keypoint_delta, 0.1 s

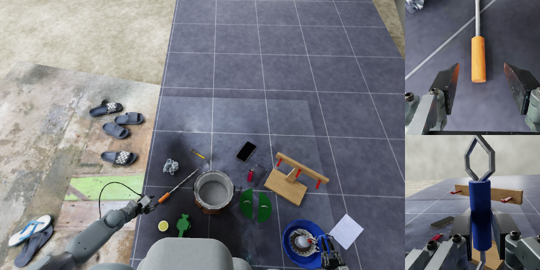R 531 1129 99, -9 -4 100, 100 0 9, 20. L -287 1341 322, 49 72 49, 67 5 -74, 48. Camera 1434, -1 87 49, 100 1 0

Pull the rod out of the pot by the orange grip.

R499503498519504502479504499 L500500500503500497497499504
